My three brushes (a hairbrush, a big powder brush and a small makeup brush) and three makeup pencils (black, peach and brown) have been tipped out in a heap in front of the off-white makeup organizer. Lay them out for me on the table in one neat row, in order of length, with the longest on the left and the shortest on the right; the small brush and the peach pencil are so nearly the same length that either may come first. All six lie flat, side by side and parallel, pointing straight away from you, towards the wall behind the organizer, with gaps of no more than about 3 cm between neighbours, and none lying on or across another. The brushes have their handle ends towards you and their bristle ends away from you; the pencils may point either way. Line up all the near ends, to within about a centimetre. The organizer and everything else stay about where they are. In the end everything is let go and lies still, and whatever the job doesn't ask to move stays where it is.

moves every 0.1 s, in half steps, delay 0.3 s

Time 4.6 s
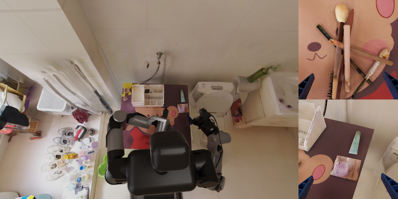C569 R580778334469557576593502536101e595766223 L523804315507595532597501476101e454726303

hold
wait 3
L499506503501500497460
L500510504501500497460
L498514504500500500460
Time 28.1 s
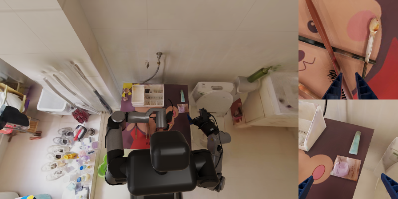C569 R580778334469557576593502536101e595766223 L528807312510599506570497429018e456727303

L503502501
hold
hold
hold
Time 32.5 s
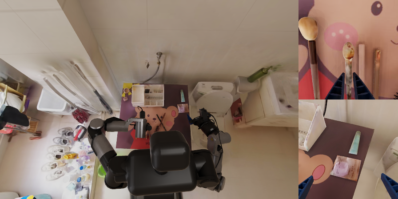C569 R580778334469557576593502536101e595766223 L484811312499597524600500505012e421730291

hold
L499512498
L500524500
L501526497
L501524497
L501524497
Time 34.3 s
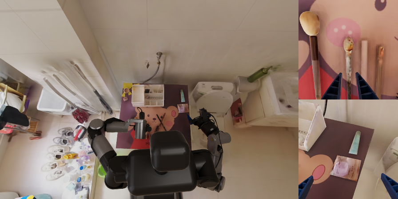C569 R580778334469557576593502536101e595766223 L484808311499597524600500505021e420730290

L501502497500396472500
L503502498500396472500
L502502496501396474500
L504500495502396473500e499524487
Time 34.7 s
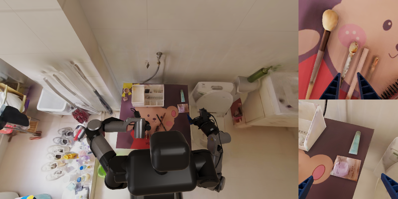C569 R580778334469557576593502536101e595766223 L484805312498597525582487556023e419732289

L504500495501396471500e500518488
L502500499502398473500
L502502499501396474500
L504502495500396472500
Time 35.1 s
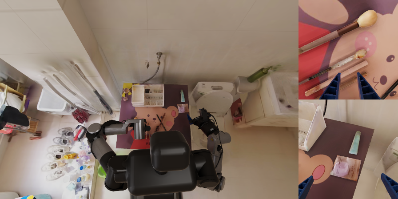C569 R580778334469557576593502536101e595766223 L484805312498597525513476596023e419739285

L502502496500440484500e503506498
L502502496500486496500e496484509
hold
hold
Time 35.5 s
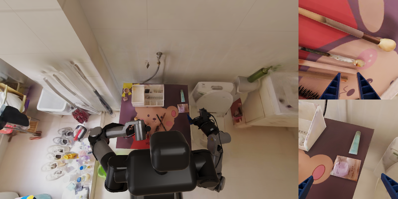C569 R580778334469557576593502536101e595766223 L484805311498597524448479582023e420745282

hold
L509502504499498498500e506500506
L530504510497486495500e525502518
L557508517492474491500e550504533
L581510521487464487500e573502542
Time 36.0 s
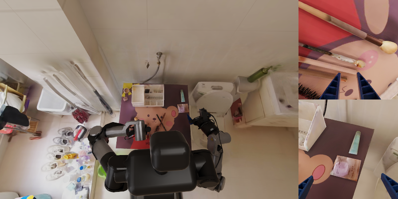C569 R580778334469557576593502536101e595766223 L484805312498597524447479582023e422744284

L595508522486458488500e587498548
L604504517485456490500e598494546
L603500508486458492500e598488539
L592498501487464494500e588486529
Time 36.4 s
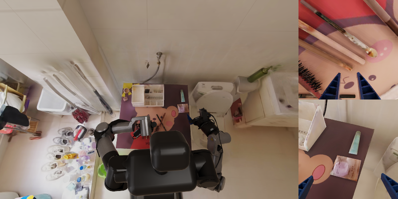C569 R580778334469557576593502536101e595766223 L498807315501599516426490567023e434743290

L572496496489472497500e571486520
L545496496495482499500e546490510
L520498497497494499500e518496503
L503502498
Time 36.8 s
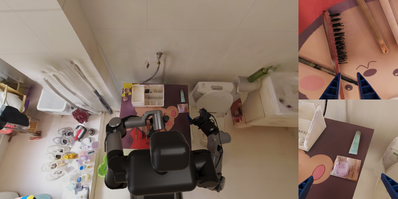C569 R580778334469557576593502536101e595766223 L518807316502600506410499543023e450742297

hold
hold
hold
L502512499
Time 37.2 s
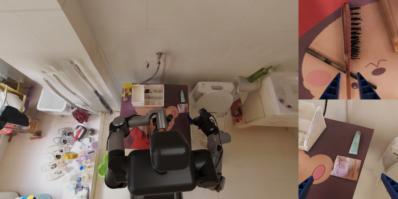C569 R580778334469557576593502536101e595766223 L519807316502600505409500541023e454741297

L503524501
L501530502
L500524500
L500526500
L502528499
L500522500
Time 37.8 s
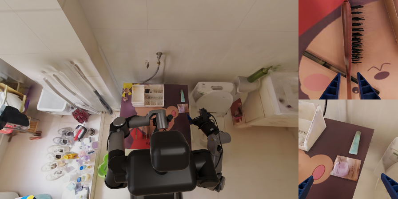C569 R580778334469557576593502536101e595766223 L519812316502600505409500541023e454743296

L500514500
L500510500
L501506497500500500477
L502502499500500500477
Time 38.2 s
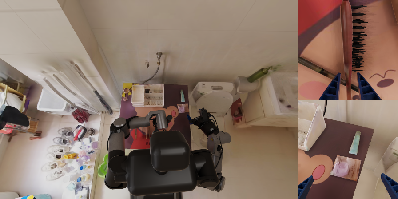C569 R580778334469557576593502536101e595766223 L519815317502600505409500541023e454744296

L502502499500500500489
L500500500500500500490
L500500500500500500490
L500500500500500500490
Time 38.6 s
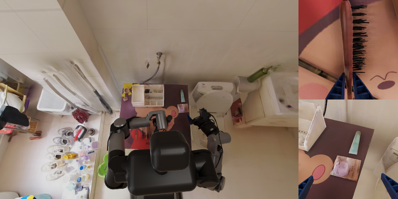C569 R580778334469557576593502536101e595766223 L519816316502600505409500541011e454744295

L500492500
L500484500
L500442500
L499406503
L502432508503548501490
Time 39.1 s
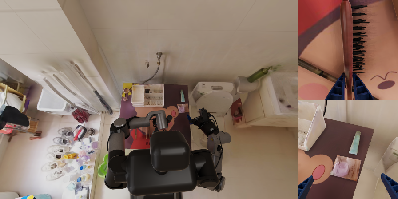C569 R580778334469557576593502536101e595766223 L519815316502600505409500542011e454743296

L501476506505594504490
L495498503504606507490
L497498502504608507490e488448519
L495498503504608507490e490448518
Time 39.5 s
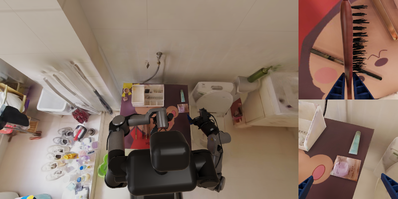C569 R580778334469557576593502536101e595766223 L520803316503600505429498570011e454736299

L494498506505608509490
L498498504504606507490
L497498502502606508490
L495498503502606508490
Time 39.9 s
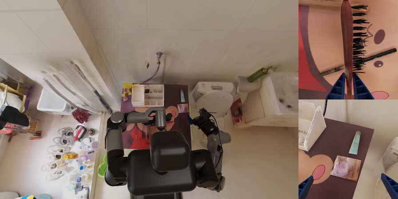C569 R580778334469557576593502536101e595766223 L520803316502600506504494600011e452729302

L498498504503608505490
L496498505503608505490
L496498505504606507490
L498498504503558505490
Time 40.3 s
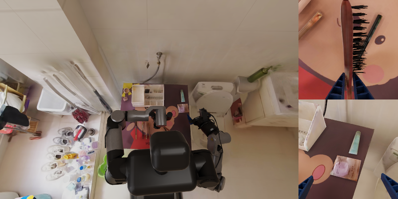C569 R580778334469557576593502536101e595766223 L520803316503600506577494564011e453724304

L499498503501512502490
hold
hold
hold
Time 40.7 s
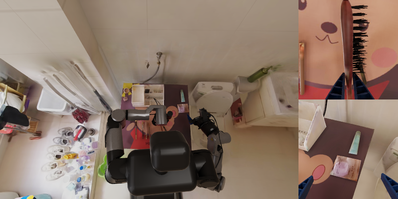C569 R580778334469557576593502536101e595766223 L519803316502600506597496523011e452722304

L489500502499502498490e487502498
L460500508496504498490e455510492
L419502517494506494490e414520482
L378504518494508494490e380526465
L344508513496510498490e361526444
L325510501498510501490e360518428
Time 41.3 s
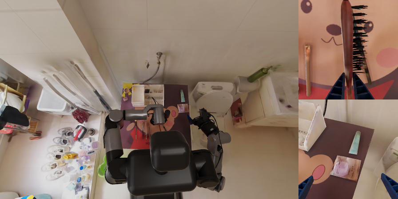C569 R580778334469557576593502536101e595766223 L512803318505600504598495519011e443723301

L321510490499510505490e372506416
L334506477499512510490e394496417
L367502473499510510490e421490428
L416500481500506507490e452492452
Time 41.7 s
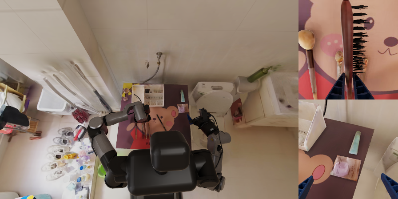C569 R580778334469557576593502536101e595766223 L478805319504600502599495509011e419726290

L465498493e480496479
L493498497
hold
hold
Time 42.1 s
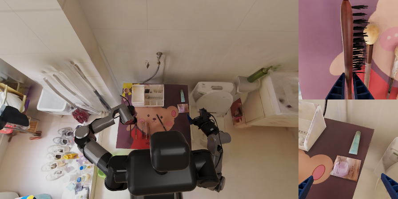C569 R580778334469557576593502536101e595766223 L459805315500600501600500504011e407725280

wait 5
L498512501
L500524500
L502532499
L503532498
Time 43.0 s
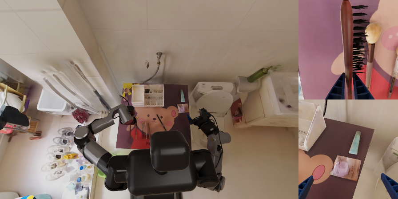C569 R580778334469557576593502536101e595766223 L459806316499600502600501505011e407726279

L502532499
L503532498
L502526496
L502522496
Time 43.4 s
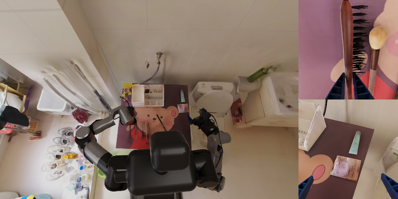C569 R580778334469557576593502536101e595766223 L459811316499600502600501505011e407728279

L502522499
L503516498
L503510498
L503504501499500498514
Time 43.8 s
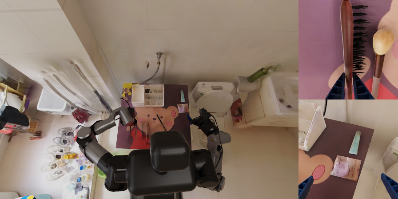C569 R580778334469557576593502536101e595766223 L459816316499600502600501505011e408730279

L502502499499500498511
L503498498500502500508
L502494499
L500468500
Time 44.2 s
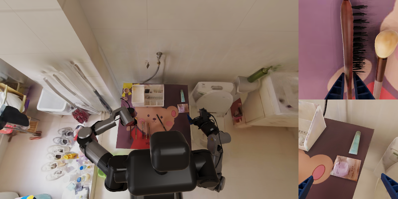C569 R580778334469557576593502536101e595766223 L459817316499600501600501505020e408731279

L500442500
L501408506
L501388506
L501428509
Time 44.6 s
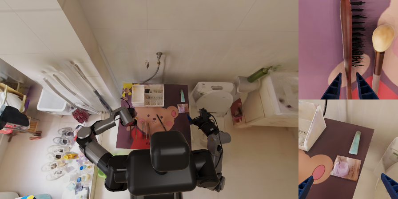C569 R580778334469557576593502536101e595766223 L459811315499600501600501504020e407728279

L501478506
hold
hold
L508502502499496498500e504502502
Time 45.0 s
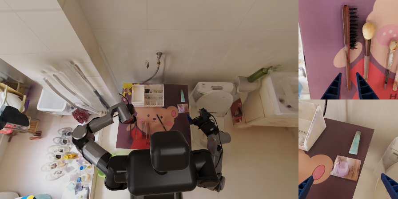C569 R580778334469557576593502536101e595766223 L459797316499600502600501504020e406722280

L534508510498492497500e519510519
L572514522498486492500e543518540
L604520528497480490500e567522556
L624522530495476491500e586522565
L640524527494476494500e607518568
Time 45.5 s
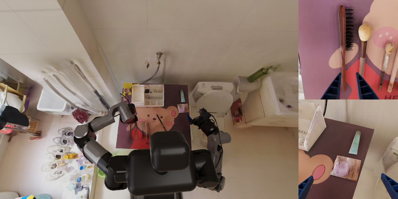C569 R580778334469557576593502536101e595766223 L466799318502600501599498511020e411724285

L649522517495476499500e623512563
L647522507498476504500e629504555
L637520501501478506500e630498540
L617516497502482508500e620494528
